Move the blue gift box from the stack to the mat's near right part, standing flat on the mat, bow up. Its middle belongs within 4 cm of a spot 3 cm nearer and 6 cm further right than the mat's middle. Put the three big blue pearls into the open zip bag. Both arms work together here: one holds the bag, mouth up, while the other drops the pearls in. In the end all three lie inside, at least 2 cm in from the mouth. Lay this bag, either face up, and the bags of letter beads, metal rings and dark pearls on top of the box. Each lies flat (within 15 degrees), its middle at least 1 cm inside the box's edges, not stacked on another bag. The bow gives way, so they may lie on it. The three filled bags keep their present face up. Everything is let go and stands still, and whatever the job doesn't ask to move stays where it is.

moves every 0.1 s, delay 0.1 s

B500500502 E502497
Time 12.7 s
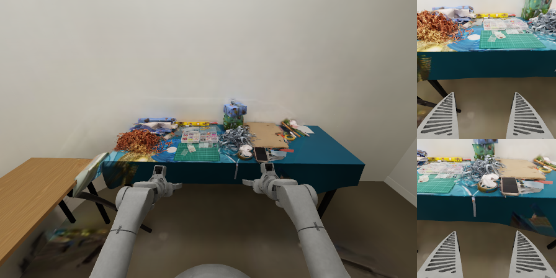C531 R561663412498563578600499503119e554607264 L449666408500565576600502499119e438607261 E500530

hold
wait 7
R506488499 L503487500
R512476498 L505474501
R522465495499499499500 L511464498499503500495
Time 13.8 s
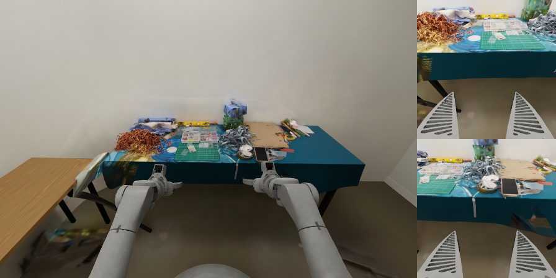C531 R562660412498563578600499504119e555607264 L449663408500565576600502499119e438607262 E500530

R527459493498497499500 L516459494498505500495
R528467490496495497500 L518463488497508501494
R526478488495494496500 L519469485497510501494
R526482488495494496500 L519473483497510501494
R519488493497496497500 L512483490498506500494
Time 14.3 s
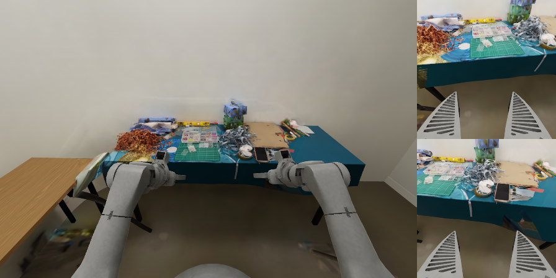C531 R573646407494568573599497512119e568606269 L458646403508568573599502487108e434604266 E500530

R520488492496495496500 L512485489500507500494
R513492493497496497500 L509489491497505501494
R520488491496496496500 L510487487494506502494e432459524
R520488486494493496500 L510480483492508503494e428447533
R528490489494496494500 L506479484493507503494e439451529
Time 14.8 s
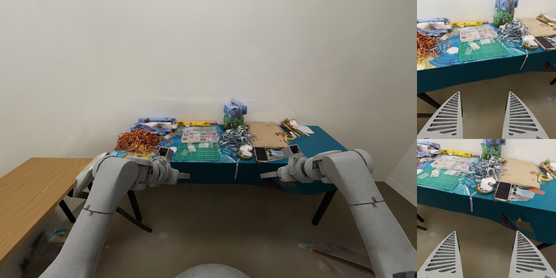C531 R579641402489572569597494522119e584602271 L466639399517568571597500476096e421599269 E500530

R534487486493494493500e568461508 L507473479493509504494e444448528
R541483483492492491500e564455506 L509468476493511504494e449445528
R544480486493493491500 L510466476494512504494e457446526
R537480486493492493500 L508468480496511503494e467453522
R535482483493491493500 L504473487497508503494e478462517
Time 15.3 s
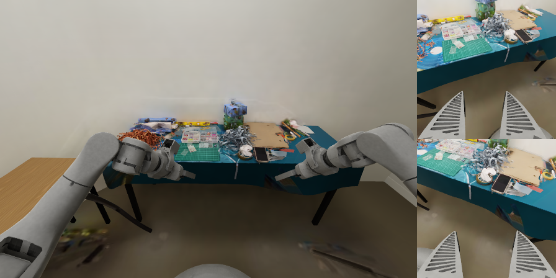C531 R592635394488581557593489536119e613583274 L475630389527575561592499461083e404582279 E500530

R534480485494491494500e540445496 L504479493498506502494
R534480486494491494500e534445496 L502487499500503501494
R539475488494492493500 L500496500500501501494e489483502
R533477491496493494500 L500501499500501500494e487480501
R530475493496493494500 L496497503501500500494
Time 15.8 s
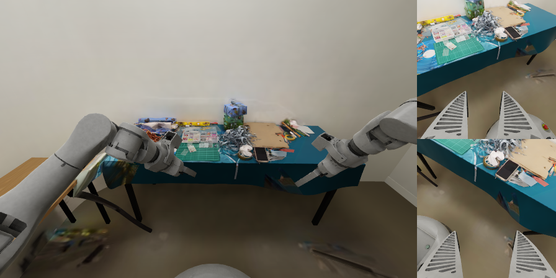C531 R606629384487590542584487553119e628561273 L477624385530577556589499453070e398571284 E500530

R530479488494492494500 L496498503501499501494
R530473491495492495500 L499499501500500500494e492484502
R530473490495491495500 L502500499499500499494e488477502
R529475488495491495500 L497497503501499500494
R528477489495491495500 L498499501501500500494
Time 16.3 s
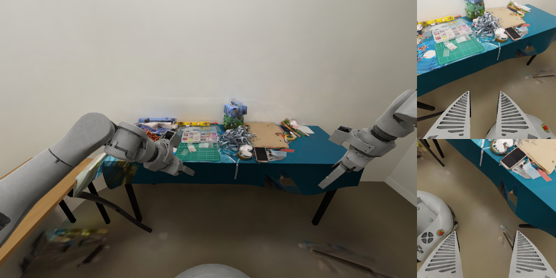C531 R620621376491595529573487567119e632549273 L477623386530577557589500454058e394564284 E500530

R528479487494491495500 L499501500500500500494e491480501
R528479486494491495500 L500503499e490476503
R527480486494491495500 L498497502
R531467494497490495500
R535459494496489494500e501441499 L502502498
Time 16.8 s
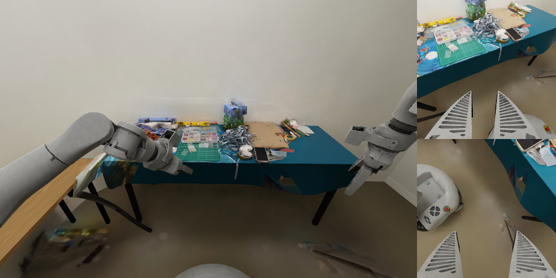C531 R632618365495599513562493578119e633542273 L476622386529576557589501454051e392559284 E500530

R537458491496488494500e500436498 L501502498e494482502
R543452486494486493500e499428498 Le494481502
R551449482494486491500e499426496 L496496504
R551450486497489491500e499433493
R555449486498491491500e500440492 L501503498
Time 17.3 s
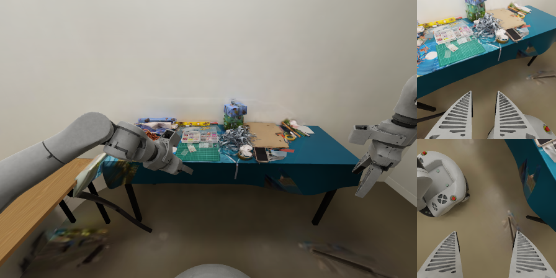C531 R636616361496600503551499586119e633529275 L476622386530576557589500454051e390555284 E500530

R552451489499493492500e499448493 L500503498
R537459498501495494500e498463496 Le497488502
R518469508502496496500 Le497488502
R508488500499496498500 L498496503
R508495496498497498500
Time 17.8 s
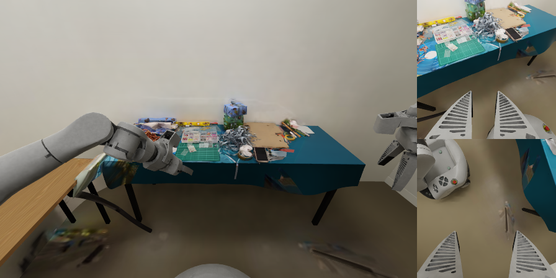C531 R652603357505600500542498591119e632513274 L476623386530577557589500454051e389552285 E500530

R506495497 L501502499
R504496497499498500500
R503496497499498500500
R504496498499498499500
R503496498499498499500
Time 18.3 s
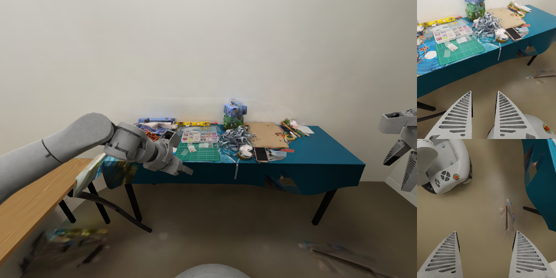C531 R655601355507600498539499592119e632511274 L476623386530577557589500454051e389552285 E500530

R503497497498499499500
R502497498 Le499494501
R501499499 Le499494501
L498497502
R500501498
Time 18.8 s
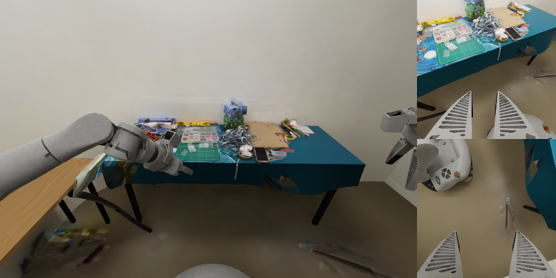C531 R656600355509600497538500592119e631509275 L477623386530577557589500454051e389551285 E500530

hold
hold
hold
hold
B505499504
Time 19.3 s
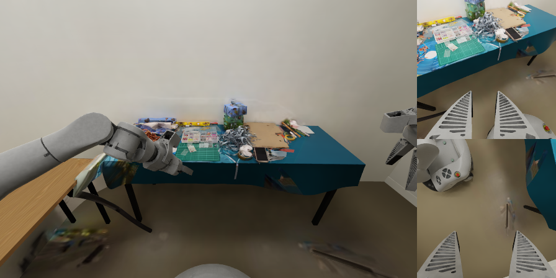C531 R656600354508600496538500592119e631509275 L476623386530577557589500454051e389551285 E500530

B509497508
B514495511
B518494513
B520493514
B520493514
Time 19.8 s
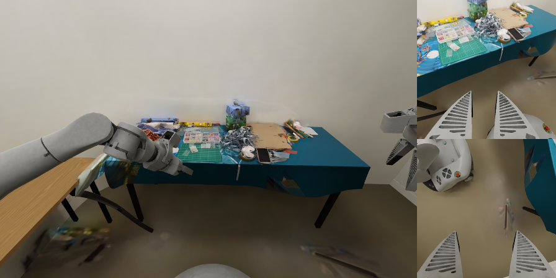C530 R658597357508600496538500592119e633506278 L478620389530577557589500454051e391547288 E500530

B521493514
B520492514
B520492514
B520492514
B521492514
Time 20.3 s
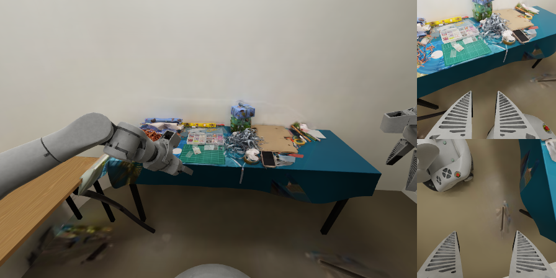C530 R656595354508600496538501592119e631504275 L476618386530577557589500454051e389546285 E500530

B521492514
B521492514
B521492514
B520492513
B520493513
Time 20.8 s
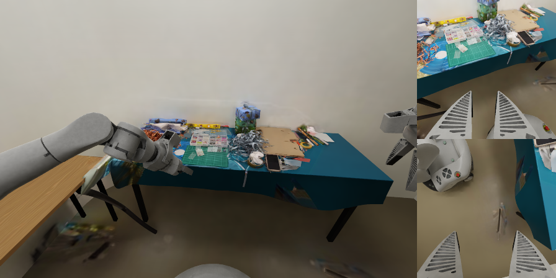C530 R654597350508600496539501592119e628506271 L475620384531577557588500452051e386548285 E500530

B520493514
B520493514
B520492514
B520492514
B520492514
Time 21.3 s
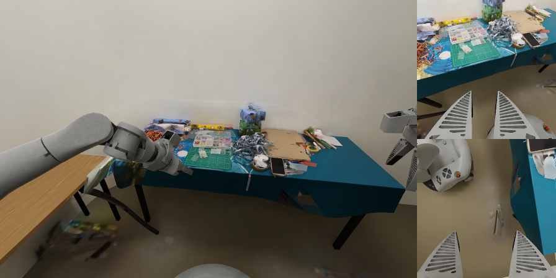C530 R657595351508600496538501592119e632504271 L478618383530577557589500453051e390546283 E500530

B521492514
B521492514
B521492514
B520492514
B520492514
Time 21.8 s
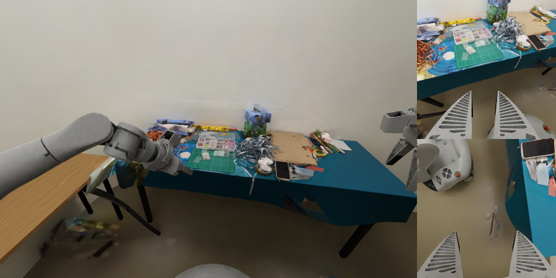C530 R656596353508600496540501592119e630505273 L477619388531577556588500452051e388547288 E500530

B520492514
B520492514
B520492514
B520492514
B520492514
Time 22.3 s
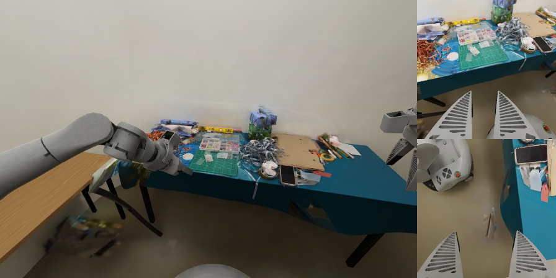C530 R654597353508600496539501592119e628506274 L475620387530577557588500453051e386547287 E500530

B520492514
B520492514
B521492514
B521492514
B521492514
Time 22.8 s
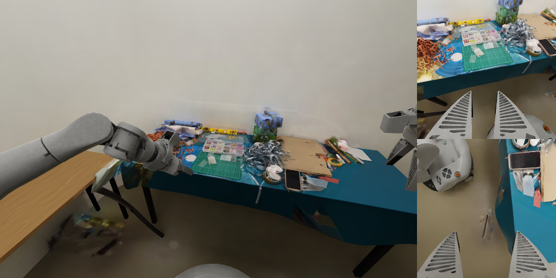C531 R654596352508600496539501592119e628505273 L474619385530577557588500453051e386547285 E500530

B520492514
B520493514
B520493514
B520493514
B520492513
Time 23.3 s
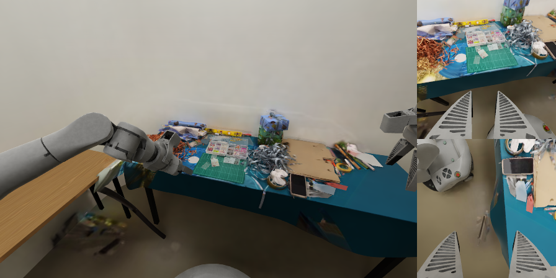C531 R656596355508600496538501593119e632505275 L477619386530577557589500454051e390546285 E500530

B520492514
B520492514
B520492514
B520492514
B520492514
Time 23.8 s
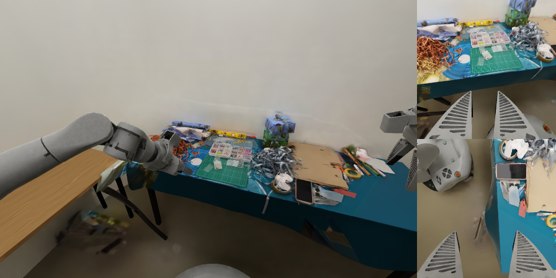C531 R657595353508600496538501593119e632504273 L477618384530577557589500454051e390546283 E500530

B520492514
B520492514
B520492514
B520492514
B520492514
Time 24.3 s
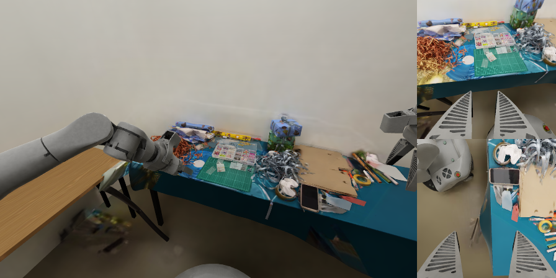C531 R653598351508600496539501592119e627507271 L474621384530577557588500453051e385548284 E500530

B520492514
B520492514
B520492514
B520492514
B520493514
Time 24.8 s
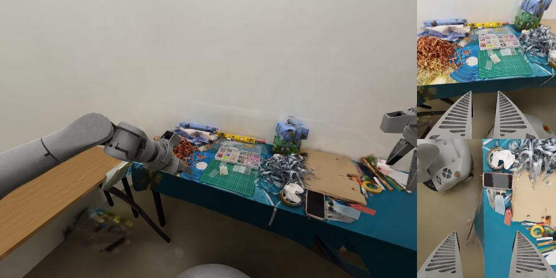C530 R655598358508600496538501593119e630506278 L475620389530577557589500454051e388548288 E500530

B520493514
B520493514
B520493514
B521493514
B521494514
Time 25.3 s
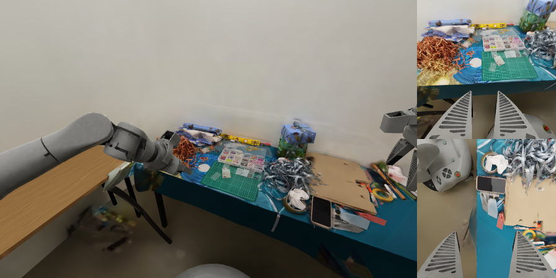C530 R656596356508600496538501592119e631505277 L477619388530577557589500453051e389547288 E500530

B521494514
B521494514
B521494513
B521494513
B521494513
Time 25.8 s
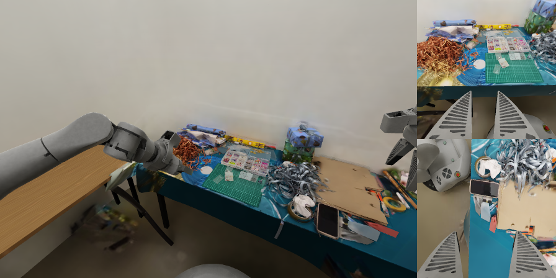C530 R653595349508600496539501592119e627504270 L474618382530577557588500453051e385545283 E500530

B521494514
B521494514
B521494514
B521494514
B521495514
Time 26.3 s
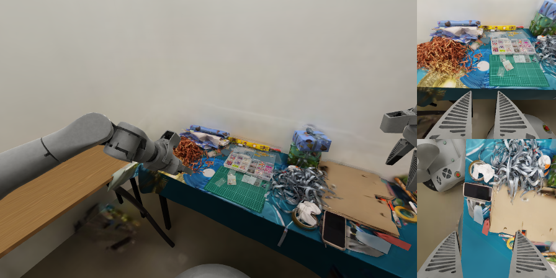C530 R652594355508600496539501592119e627503275 L473617388530577557588500453051e385545288 E500530

B521495514
B521495514
B521494514
B521494514
B521494514
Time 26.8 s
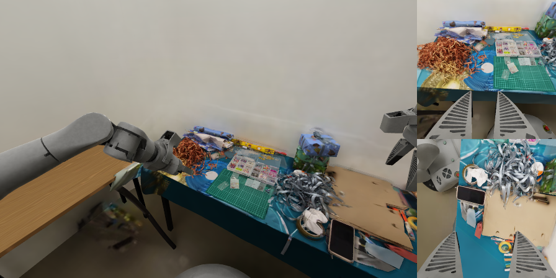C530 R659600357508600496539501592119e634509277 L480623390530577557588500453051e392550290 E500530

B521494514
B521494514
B521494514
B521494514
B521494514
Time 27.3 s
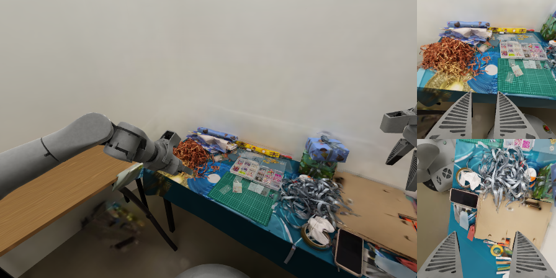C531 R655598354508600496538501592119e630507275 L476621387530577557588500453051e388548286 E500530

B521494514
B521494514
B521494514
B521494514
B521494514
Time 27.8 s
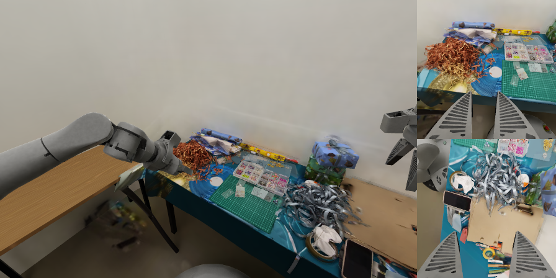C531 R654597350508600496538501593119e629506270 L474620381530577557589500454051e387547280 E500530

B521494514
B521494514
B521494514
B521494514
B521494514
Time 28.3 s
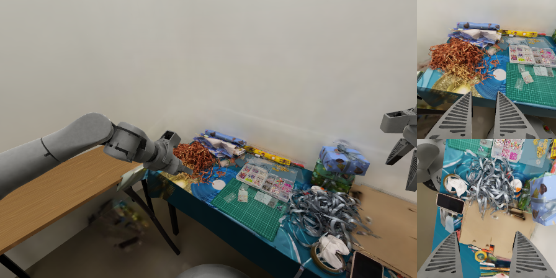C530 R655595355508600496539501592119e630504276 L476618389530577557588500453051e388545289 E500530

B521494514
B521494514
B521494514
B521494514
B521494514
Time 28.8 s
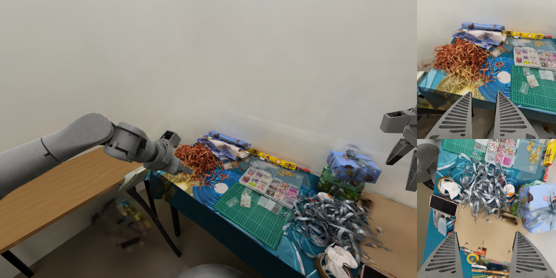C530 R656598351508600496539501592119e631507272 L477621384530577557588500453051e389548284 E500530

B521494513
B521494514
B521494514
B521494514
B521494514
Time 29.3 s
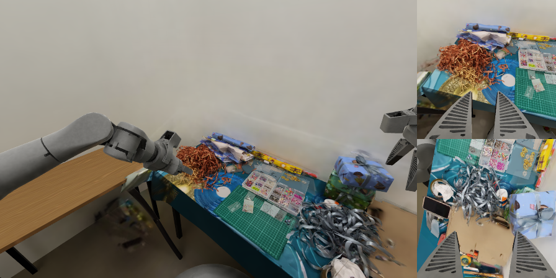C531 R655596353508600496539501592119e630505274 L476619386530577557588500453051e388547286 E500530

B521494514
B521494514
B521494514
B521494514
B521494514
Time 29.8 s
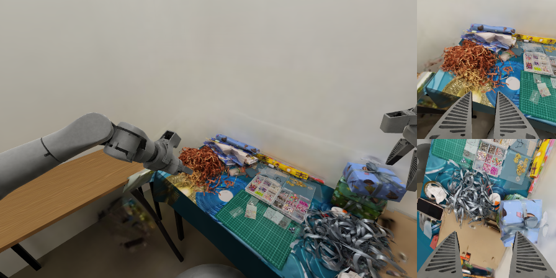C530 R656595354508600496539501592119e631504275 L477618388530577557588500453051e389545287 E500530

B521493514
B521493514
B521493514
B521494514
B516495510
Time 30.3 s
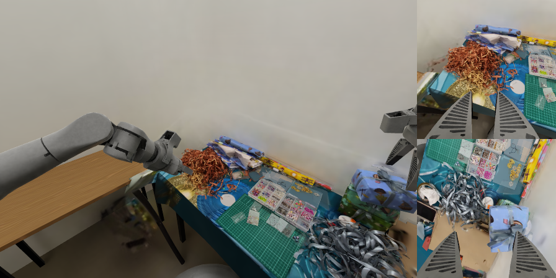C531 R656598355508600496538501593119e631507275 L477621386530577557589500454051e389548285 E500530

B511497505
B507498502
hold
hold
hold
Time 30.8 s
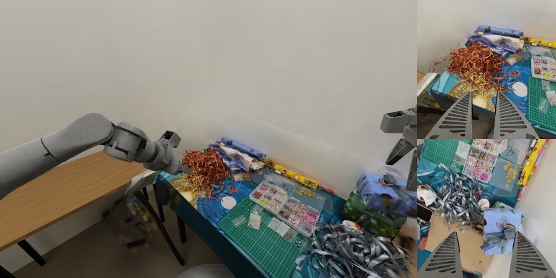C530 R657595351508600496539501592119e631504273 L478618386531577557588500452051e390545287 E500530

hold
R505506503 L511505495498503502500
R511511506 L521511490496506504500
R514516509 L528513488496509505500
R515518509 L531512488496510505500
R515518507 L528511489496509505500e518494526
R515518506 L529511489496509505500e519489528
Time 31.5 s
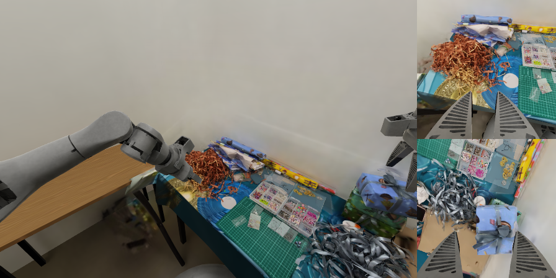C530 R663600355508600496540500592119e630507277 L489625379531583547581503442051e396548296 E500530

R515519507 L529507493496509505500
R514518507 L529507492496509505500
R513516506 L530510489496509505500
R511515505 L531513487496509505500e527486526
R508512504500499500500 L526510489496508504500e523481523
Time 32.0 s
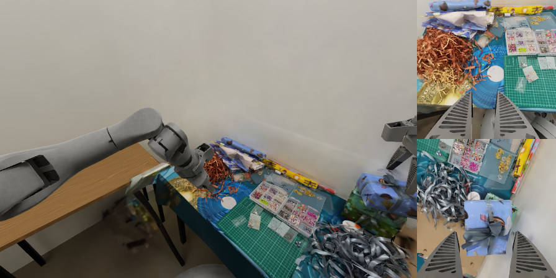C530 R670607358508600496540500592119e628513284 L503633372529589534571504429051e408545308 E500530

R504508502 L526503496497507503500
R500504501 L530508492496509504500
R498501502 L530512487496510505500
R498501502 L529513489497509506500e539481521
R499501502 L530515488496510506500e543477520
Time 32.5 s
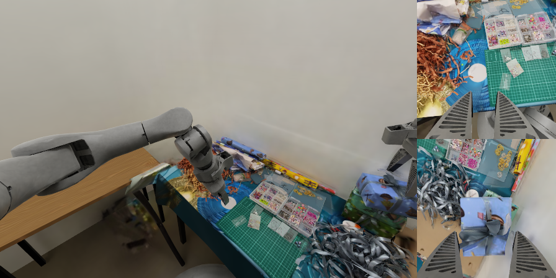C530 R672609359508600496539500592119e627515286 L516640365526594522559503419051e424541318 E500530

R499500502 L530507497497509504500
L524511497497508505500
L518517493497507505500
L516515494497507504500e533483506
L512513495498506503500e530479505
